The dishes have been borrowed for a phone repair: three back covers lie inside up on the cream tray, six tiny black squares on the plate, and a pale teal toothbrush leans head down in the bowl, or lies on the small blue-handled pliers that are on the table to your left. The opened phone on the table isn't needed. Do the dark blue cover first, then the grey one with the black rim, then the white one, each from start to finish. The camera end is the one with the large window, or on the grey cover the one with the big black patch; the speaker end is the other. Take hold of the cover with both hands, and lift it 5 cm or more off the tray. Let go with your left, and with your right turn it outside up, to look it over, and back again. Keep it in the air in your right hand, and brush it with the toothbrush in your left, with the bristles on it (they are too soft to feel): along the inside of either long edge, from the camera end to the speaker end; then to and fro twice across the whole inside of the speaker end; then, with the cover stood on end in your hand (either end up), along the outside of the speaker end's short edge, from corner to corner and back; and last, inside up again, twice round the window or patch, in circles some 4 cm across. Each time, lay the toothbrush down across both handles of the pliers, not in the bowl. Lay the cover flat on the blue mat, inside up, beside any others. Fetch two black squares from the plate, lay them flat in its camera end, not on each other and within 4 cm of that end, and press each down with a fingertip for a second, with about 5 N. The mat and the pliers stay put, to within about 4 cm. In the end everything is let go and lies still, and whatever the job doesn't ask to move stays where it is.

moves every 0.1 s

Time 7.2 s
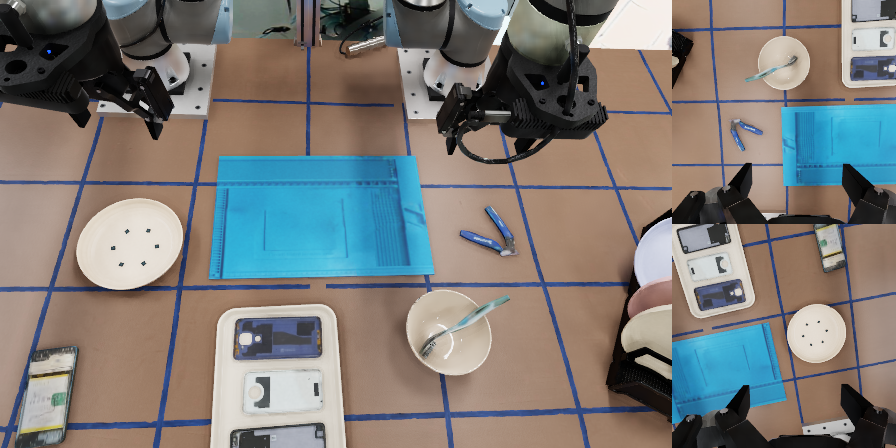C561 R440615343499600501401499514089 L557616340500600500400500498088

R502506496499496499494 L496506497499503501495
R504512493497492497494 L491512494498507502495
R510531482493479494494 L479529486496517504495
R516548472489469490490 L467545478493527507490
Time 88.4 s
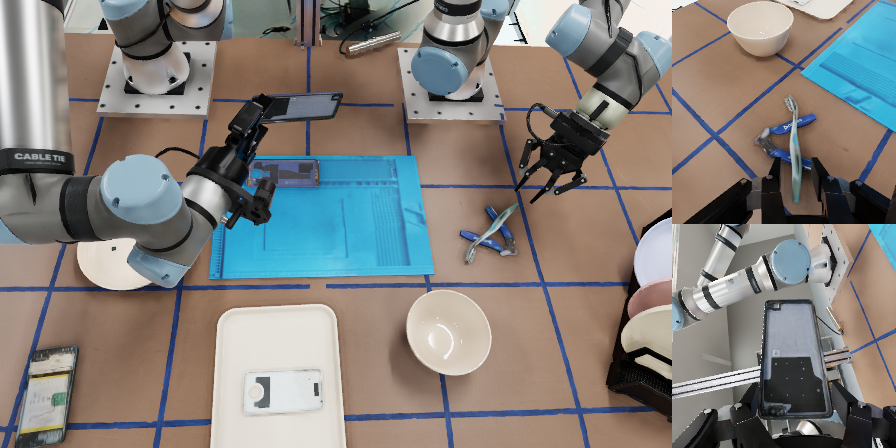C561 R481642381541506591488599499074 L608683368457581459431500573033

R511555460411487446490 L508532513
R512541446410480448490 L504521509
R513529436410475451490 L502513505
R514514431415472457490 L501507503
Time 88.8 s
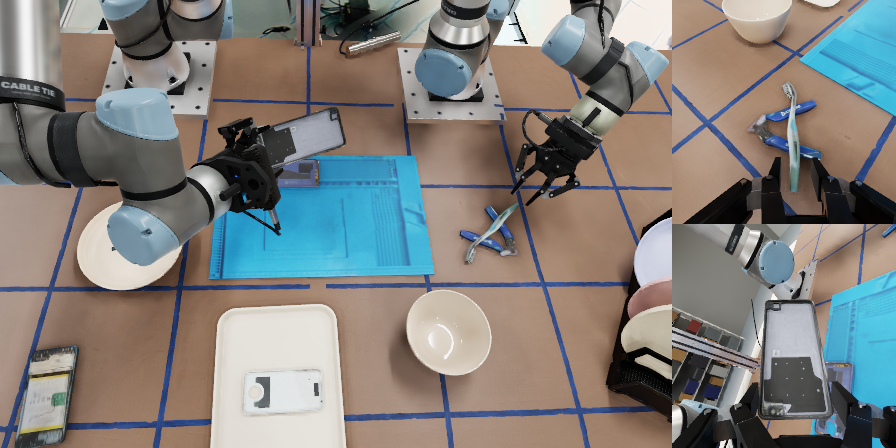C561 R484655370543550576534568436074 L609689370457580459431500573033

R514502430420470462490 L500503502
R512493442436474472490
R510489454450479480490
R507489470467486488490
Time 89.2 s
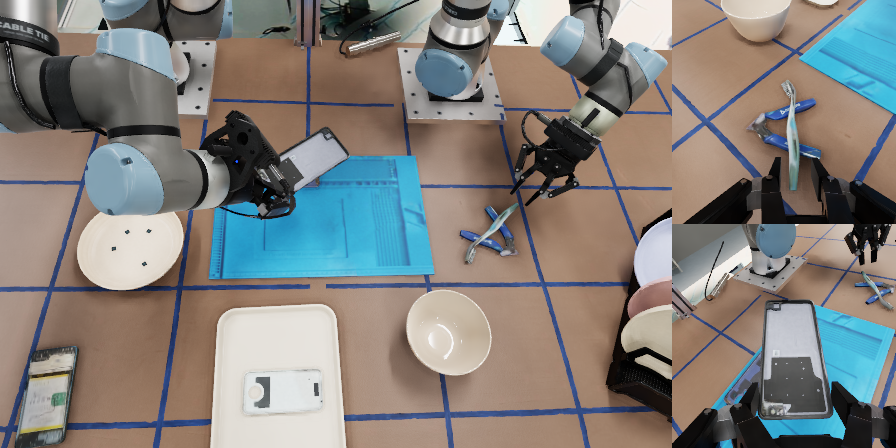C561 R487655355547573550562513423074 L609690370457580459431500573033

R505492482480491493490
R503494491489495496490
R502496496494498498490
R502496499497499499490
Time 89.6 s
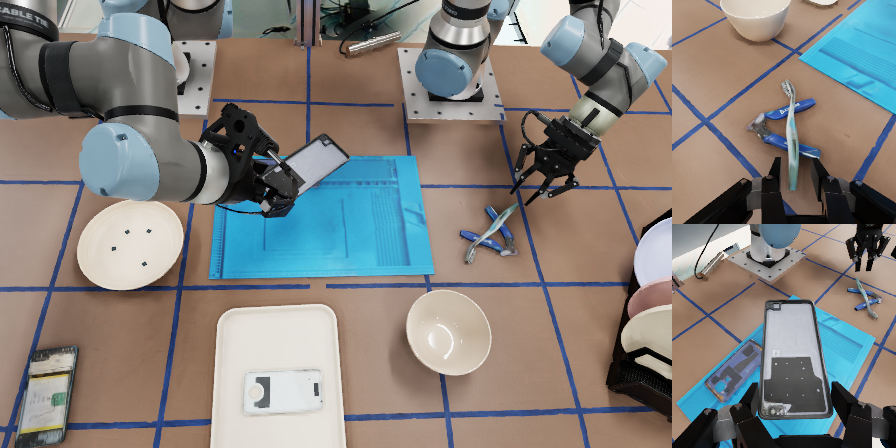C561 R488654352548576543567501426074 L609690371457580459431500573033

R501497500
R501497500
R501498500
hold
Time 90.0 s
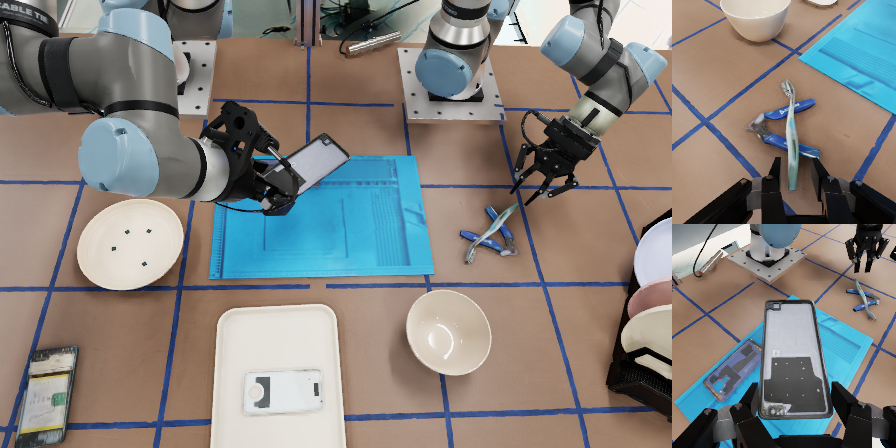C561 R488653352548577543567499426074 L609690371457580459431500573033

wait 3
L500503499
L499505498
L498513497
L496520496
L494526495
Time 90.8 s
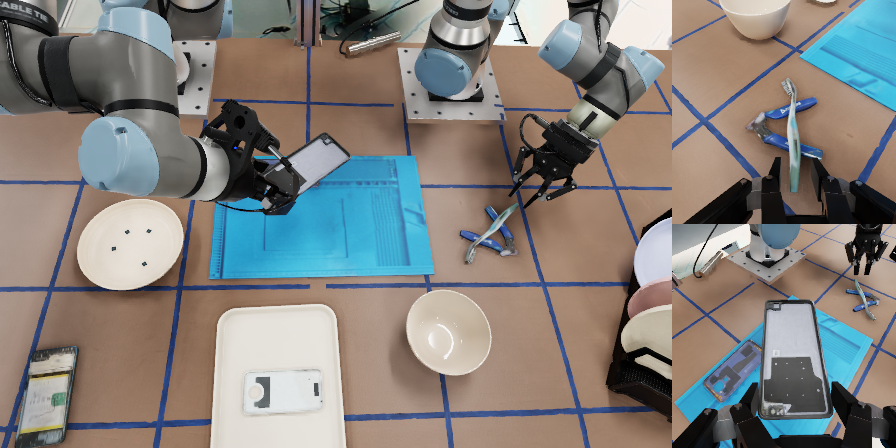C561 R488653352548577543567499426074 L609692370457580459431500573033

L492529494
L493527494
L493524495
L495518497
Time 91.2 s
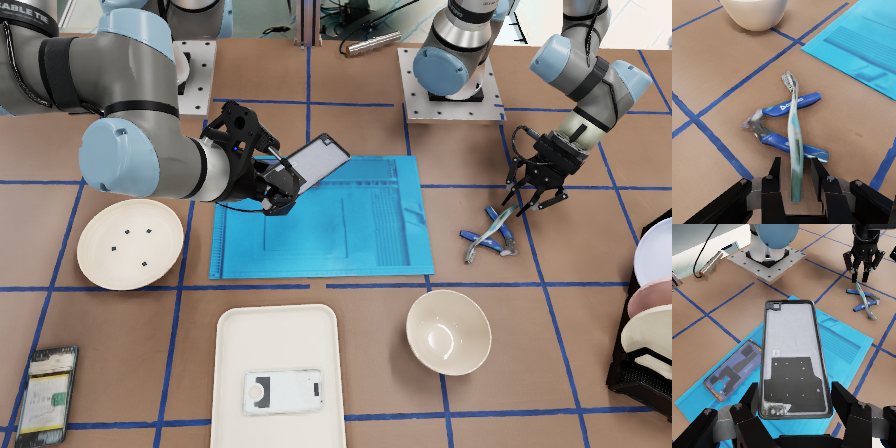C561 R488653352548577543567500426074 L607698368457580459431500573033

L496513498
L497508499
L498505500
L499503500
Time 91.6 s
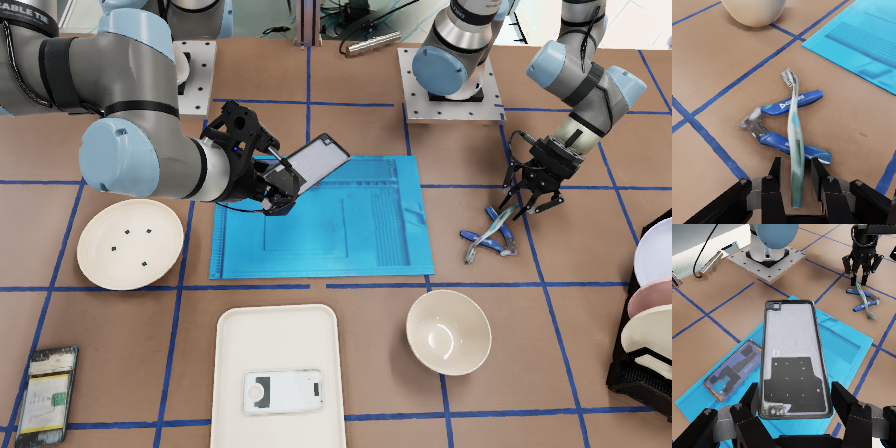C561 R488653352548577543567500426074 L607701368457580459431500573033

hold
L499501500500500500467
L499500500500500500467
L499500500500500500467
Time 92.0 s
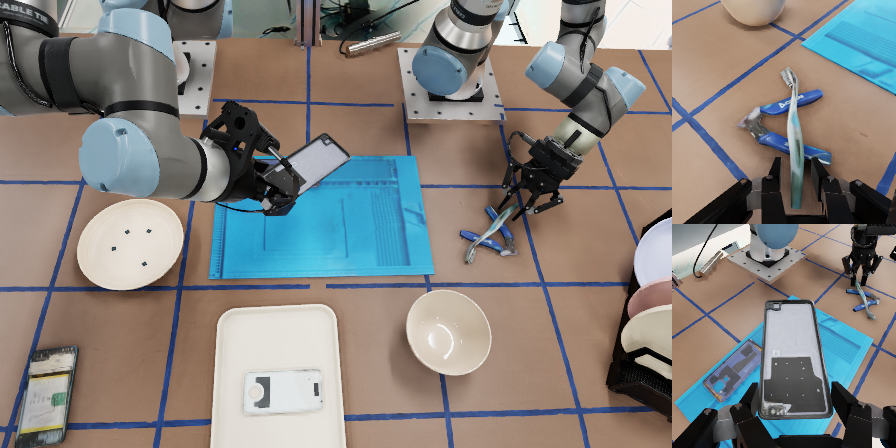C561 R488653352548577543567499426074 L606701368457580459431500573029

hold
L500493500500500500475
L501487500500500500484
L495470501501499502484
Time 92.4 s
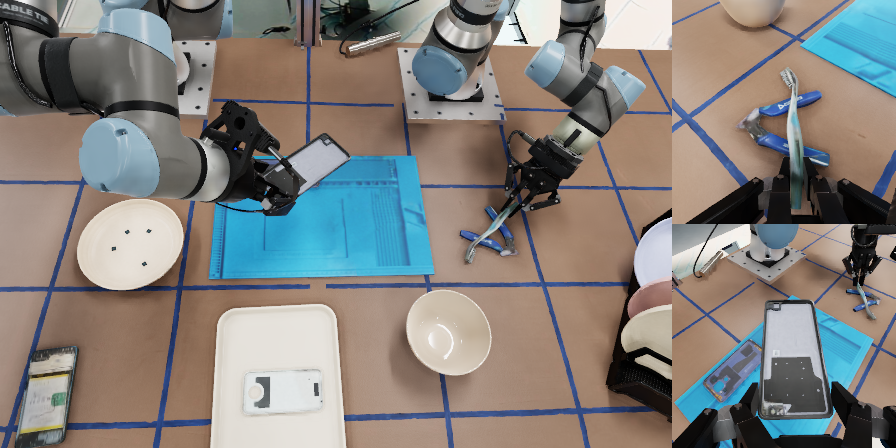C561 R488653352548577543567500426074 L606700368457580459431500573015

L491455502503499503484
L474439506509499507490
L458427510514499511490
L439420515520498515490
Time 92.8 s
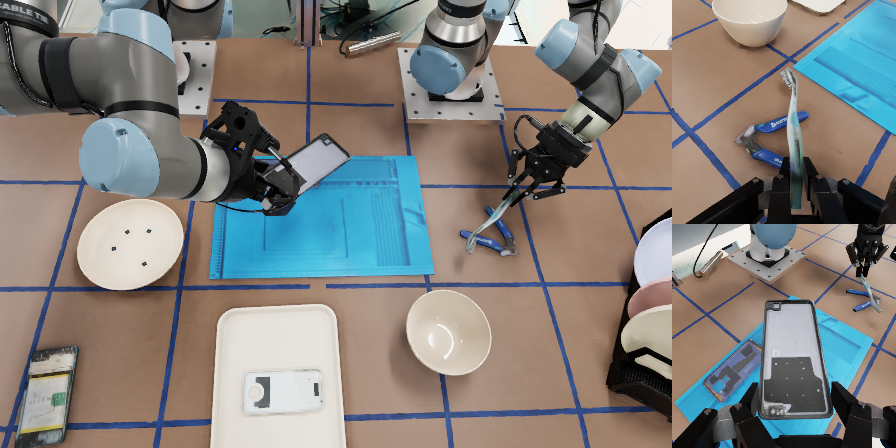C561 R488653352548577543567500426074 L601687369452580463431492572015

L425417519525498519490
L415415521528498521490
L409415523530498523490
L406414524531497523490
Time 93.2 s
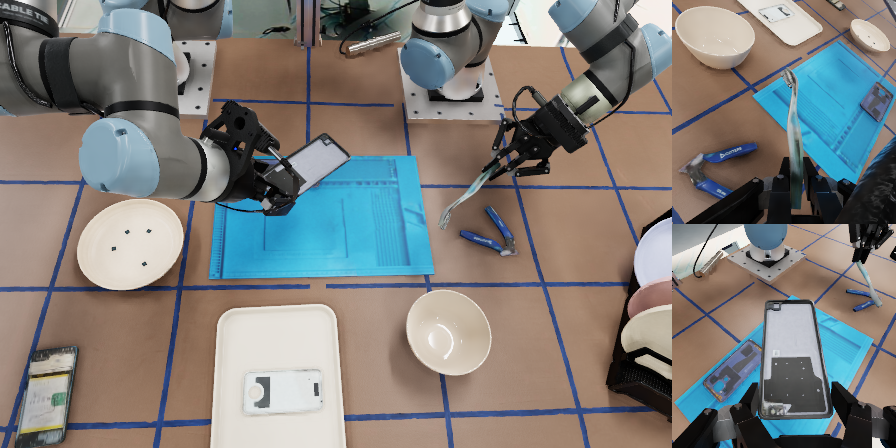C561 R488653352548577543567500426074 L582668372439576479434465566015

L405414524532497524490
L405417524532497524490
L405420524531497523490
L404433523529498522490
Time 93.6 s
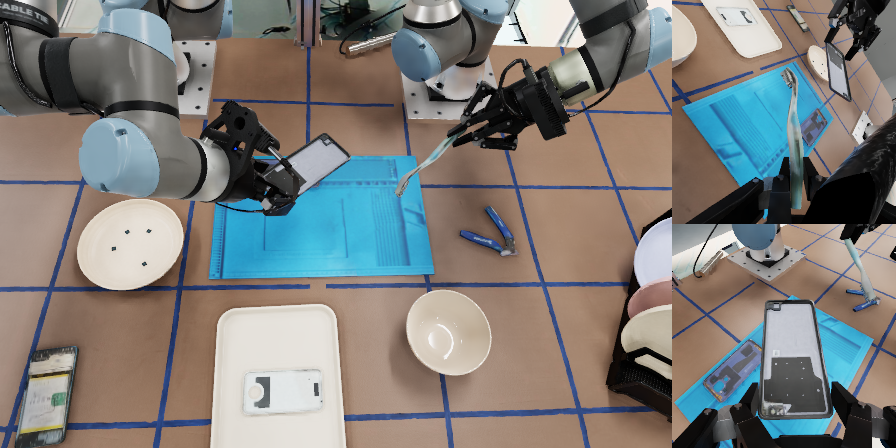C561 R488653352548577543567500426074 L558648377424565496443436552015

L404445523527498520490
L403465523523498517490
L403482523521498515490
L408493522517499513490
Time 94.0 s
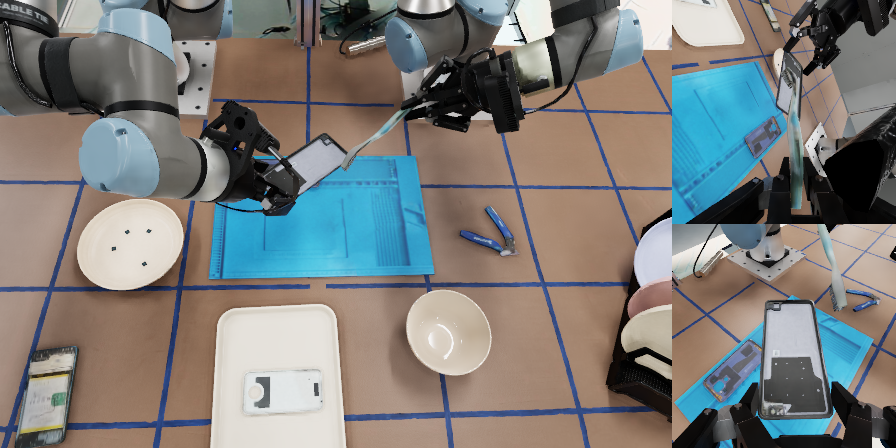C561 R488653352548577543567499426074 L535638381415552506454419537015

L414501521515499512490
L431503517512499509490
L447504513509499507490
L465503509506500504490
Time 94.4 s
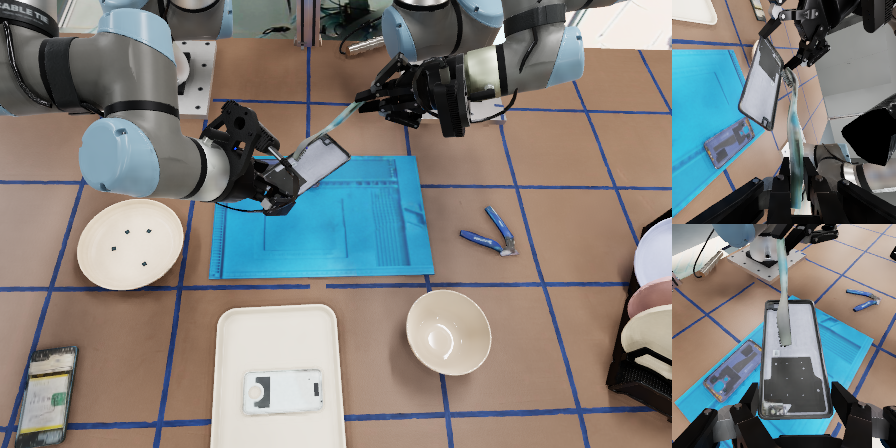C561 R488653352548577543567499426074 L517639385410543510461412527015

L479502505503500502490
L489501503
L495500501
L498500501
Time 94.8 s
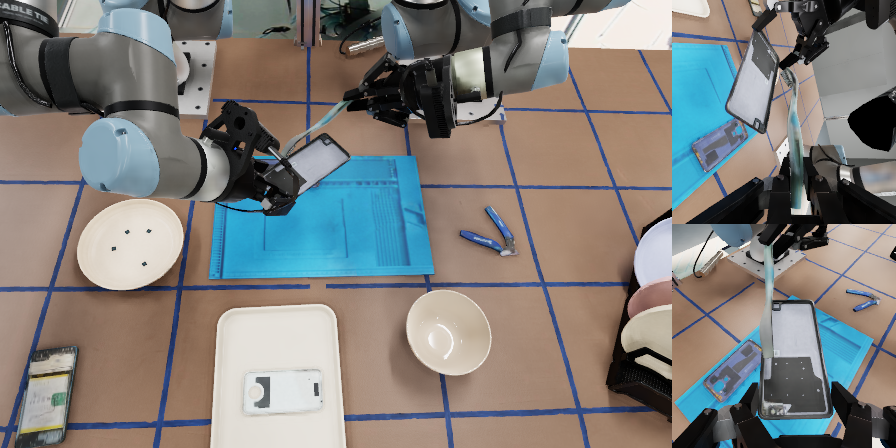C561 R488653352548577543567499426074 L513639385410542511462411526015

hold
hold
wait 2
L488504488
L475509477
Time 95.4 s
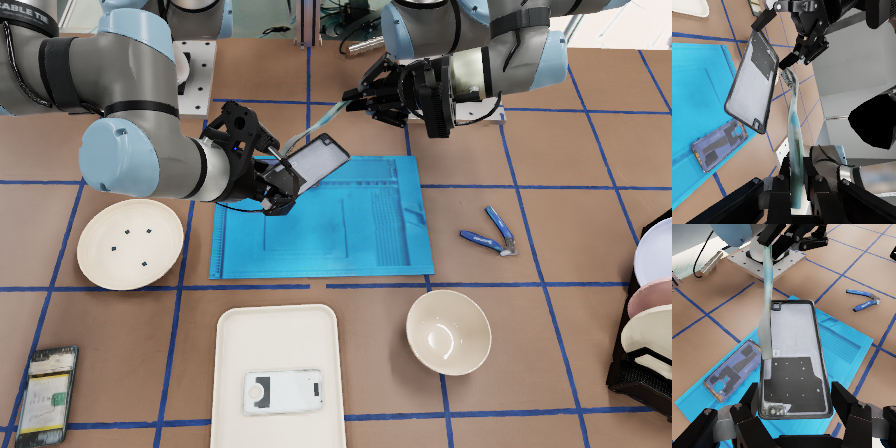C561 R488653352548577543567499426074 L512640385410542511462411526015

L465516468500500501490
L459521463
L472520475
L486517488
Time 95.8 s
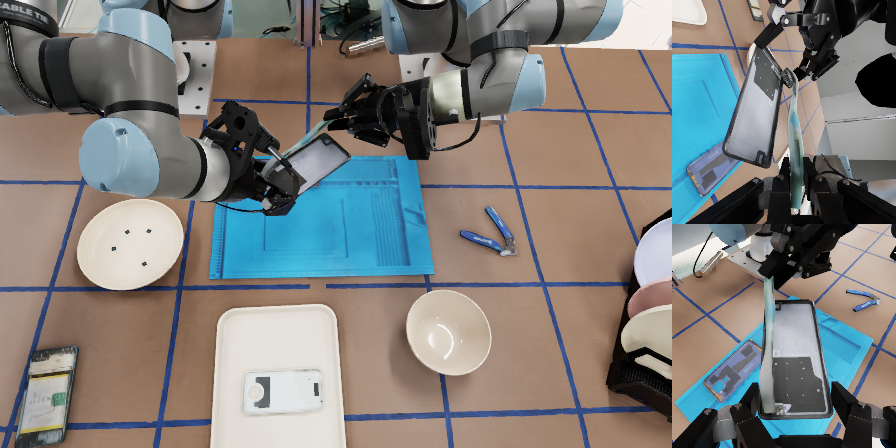C561 R488653352548577543567499426074 L505644377410541510462411526015

L501512501
L511508510
L522506519
L530505525
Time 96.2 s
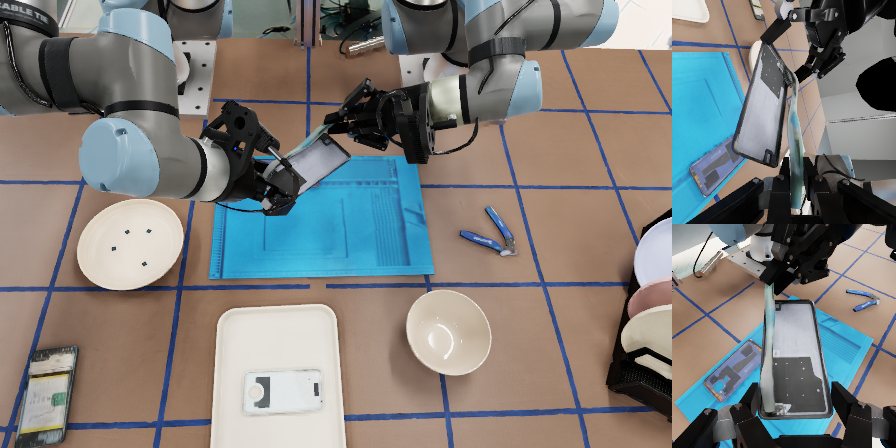C561 R488653352548577543567499426074 L506646379409541511463411526015

L539503532
L545502538
L548501541
L549500542
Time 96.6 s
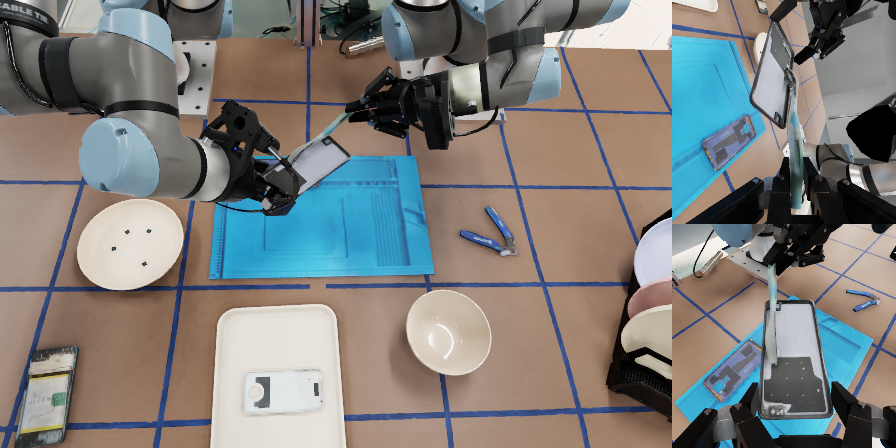C561 R488653352548577543567499426074 L516647387410541510462411526015

L547500542
L545501540
L535499531
L524496522
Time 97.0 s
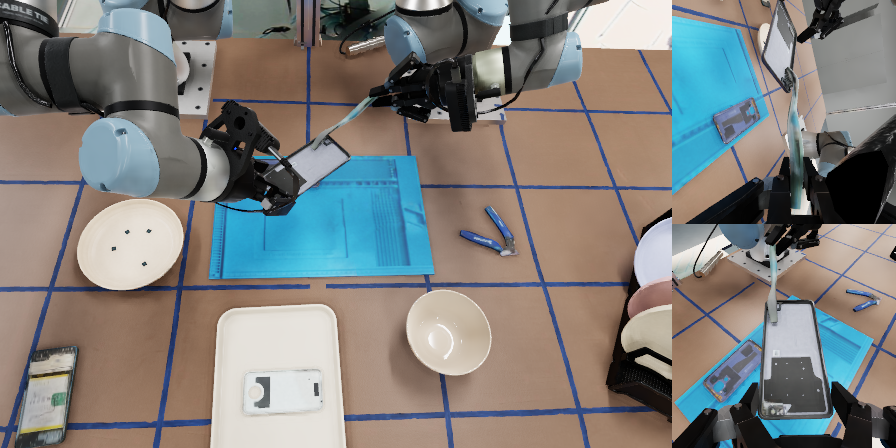C561 R488653352548577543567499426074 L527647397410541510462411526015

L508488503
L495481487
L482481465
L473484447
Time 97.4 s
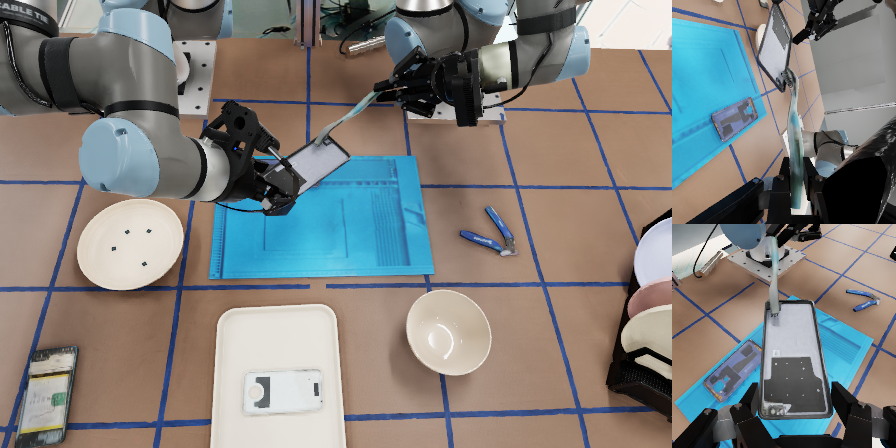C561 R488653352548577543567499426074 L527644395410541511462411526015

L464492433
L459500424
L458502424
L458503427
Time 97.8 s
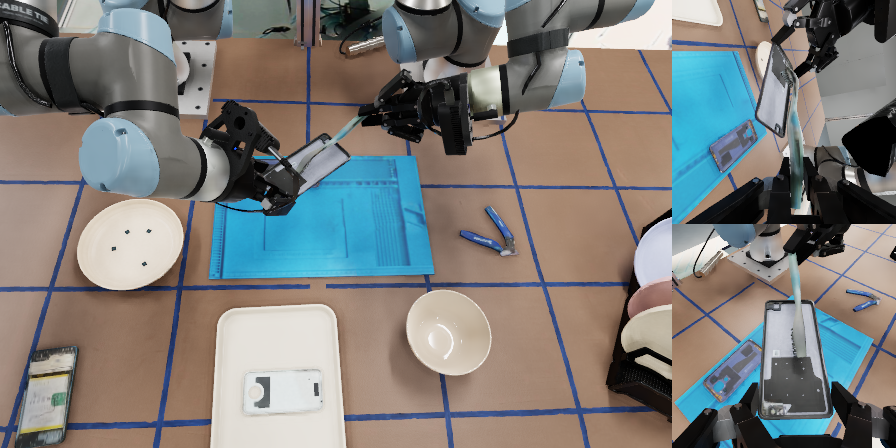C561 R488653352548577543567499426074 L519643378410541510462411526015

L467506444
L475510460
L488512481
L499513498
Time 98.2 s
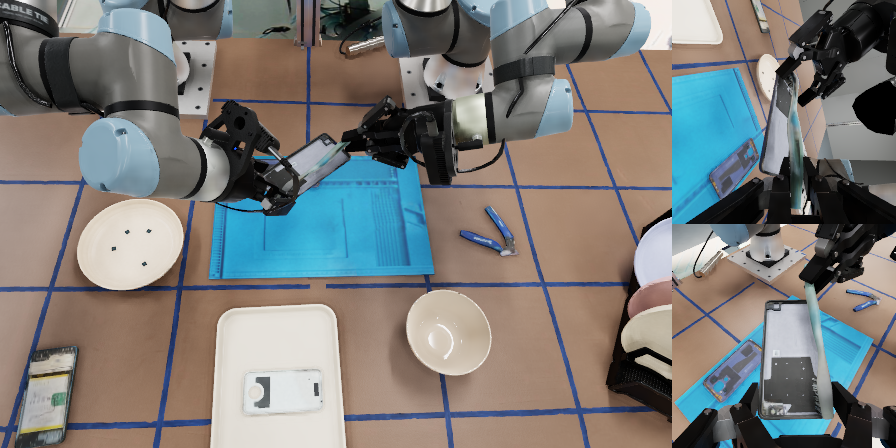C561 R488653352548577543567499426074 L513645367409541511463411526015

L510509509
L518507516
L529505524
L537504531
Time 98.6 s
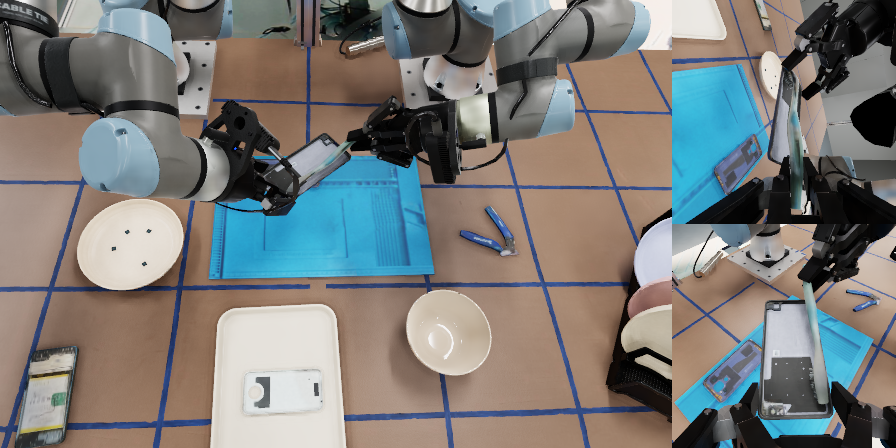C561 R488653352548577543567499426074 L516647370409541511463411526015

L543502537
L547501541
L549500542
L549500542
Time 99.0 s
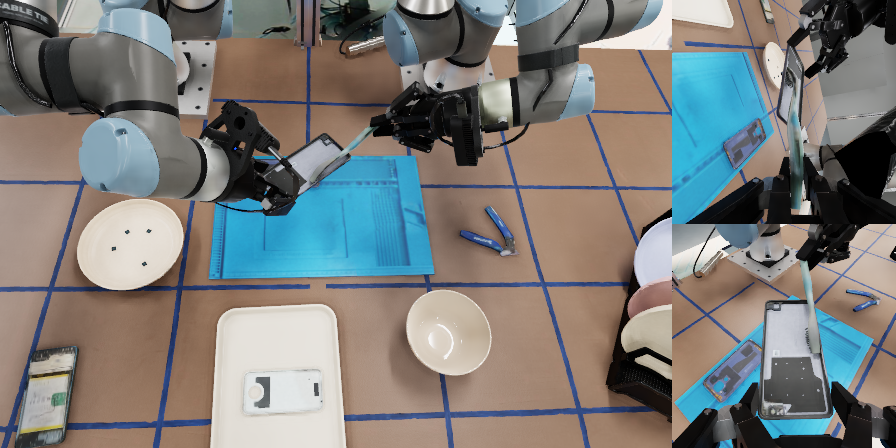C561 R488653352548577543567499426074 L527647380410541510462411526015

L545500539
L541500536
L526500523
L512500511
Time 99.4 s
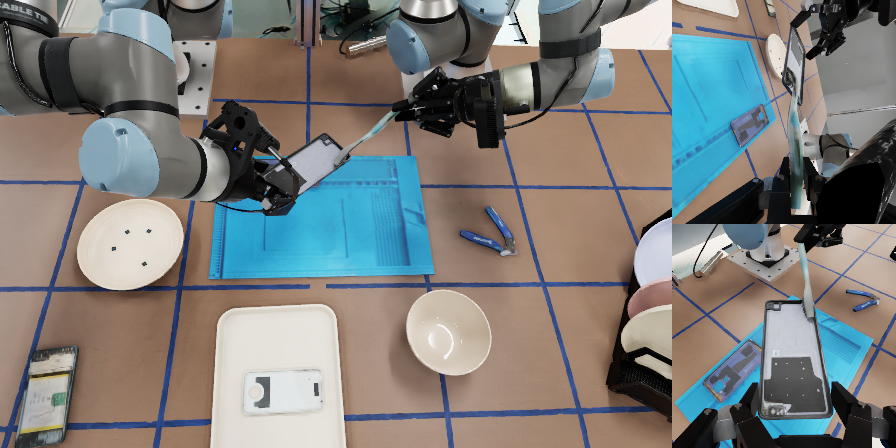C561 R488653352548577543567499426074 L536647388410541510462411526015

L503500504
hold
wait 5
L490500511
L479499523
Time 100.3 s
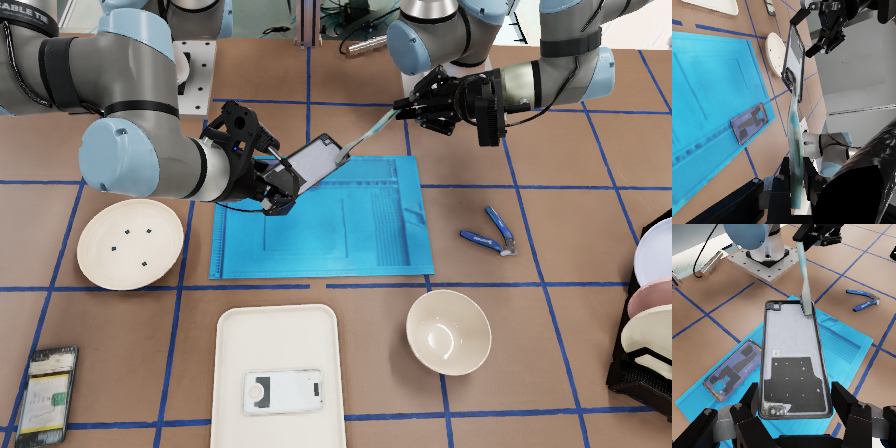C561 R488653352548577543567499426074 L536647390409541511463411526015

L471499534
L466499541
L475499531
L485500519
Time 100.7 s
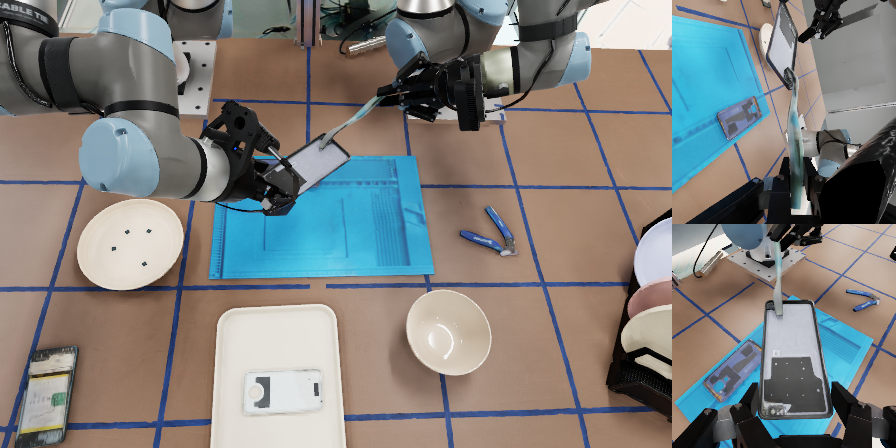C561 R488653352548577543567499426074 L529647397409541511463411526015

L504500496
L520500476
L530500464
L536500457
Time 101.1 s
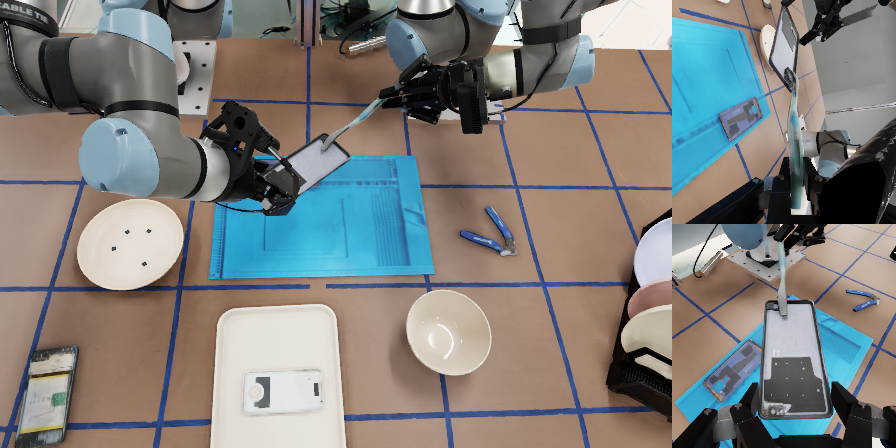C561 R488653352548577543567499426074 L531647394409541511463411526015

L527500468
L516500481
L497500504
L481500523
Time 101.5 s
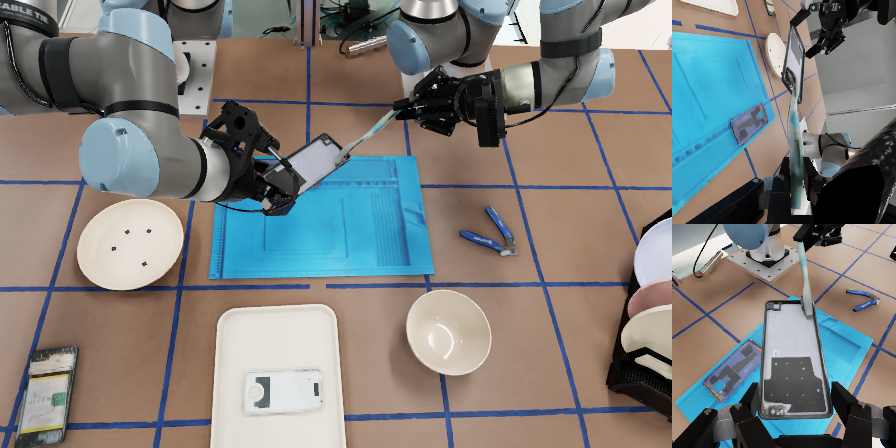C561 R488653352548577543567499426074 L536647389409541511463411526015

L471499536
L465499543
L474499532
L485500519
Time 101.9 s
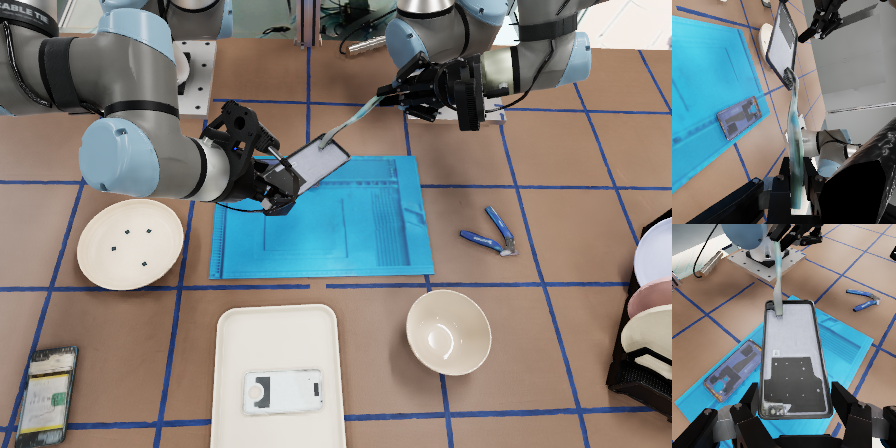C561 R488653352548577543567499426074 L528647397409541511463411526015

L504500495
L521500476
L530500465
L536501458
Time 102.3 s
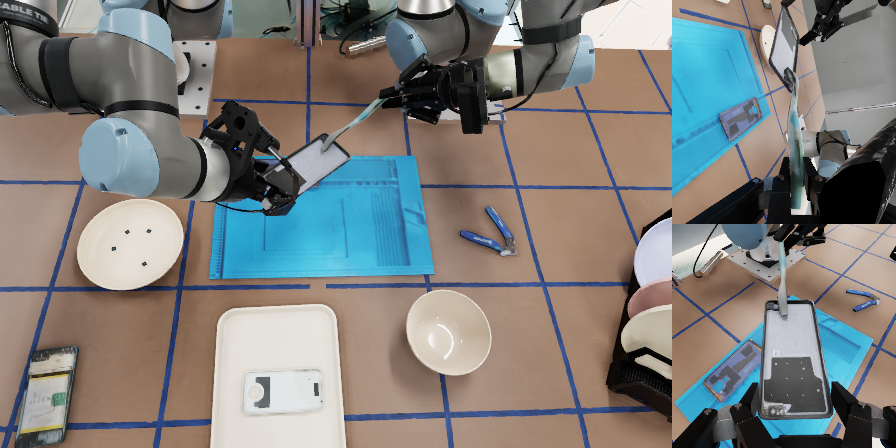C561 R488653352548577543567499426074 L531647394409541511463411526015

L527502469
L517503481
L506492494
L499480503
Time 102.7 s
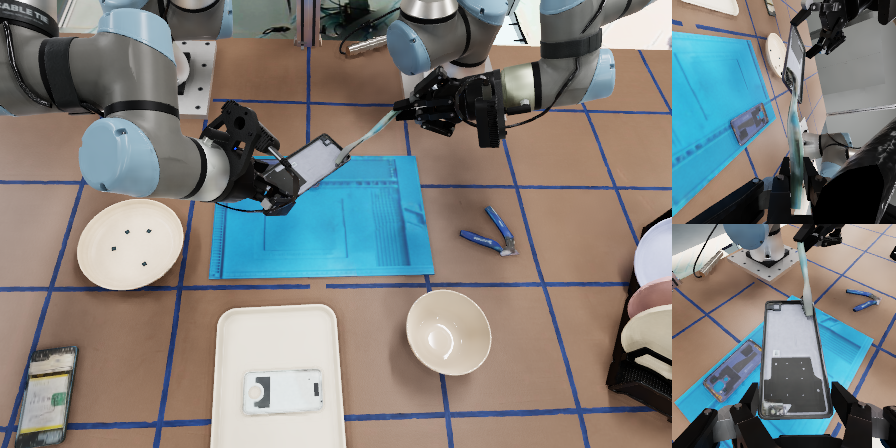C561 R488653352548577543567499426074 L536647389409541511463411526015

L498479504
L499482502
R499502505503498498490 L498486508499501501490
R499504510506495497490 L496488514498501502490
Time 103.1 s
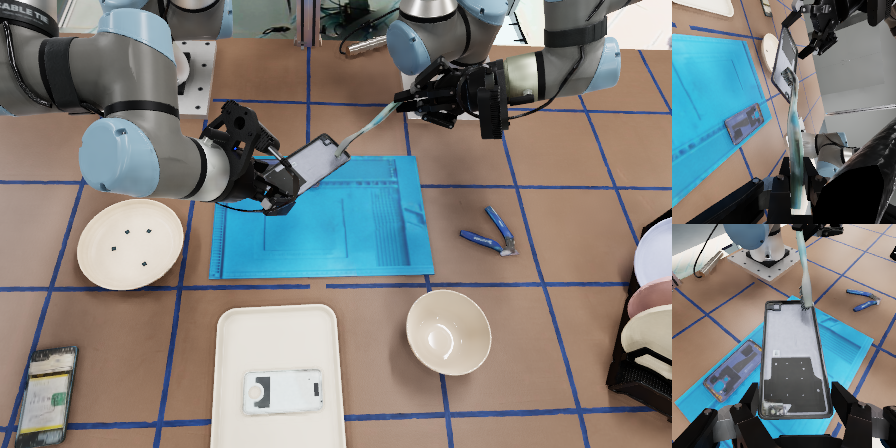C561 R488653352548576543567500426074 L536643390409541511463411526015

R498507525515489492490 L491482531497500503490
R497508537523484487490 L486475546496500504490
R497502548532480479490 L479458556496500504490
R496493555539478472490 L475442560496500504490
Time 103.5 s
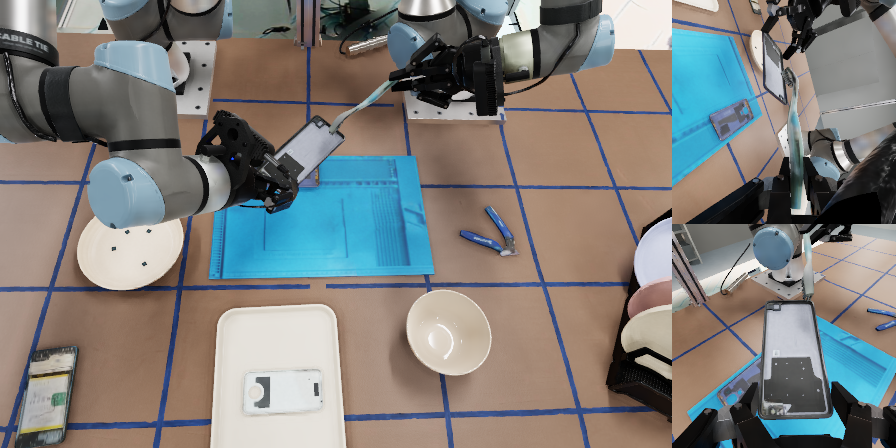C561 R487655360548563561576505435074 L532636399408539510465411528015

R497478551543481465490 L472425548496500504490
R498465544546485460490 L471411534496499504490
R500450527546493456490 L472402507495499504490
R501440511547500455490 L472396484495499504490
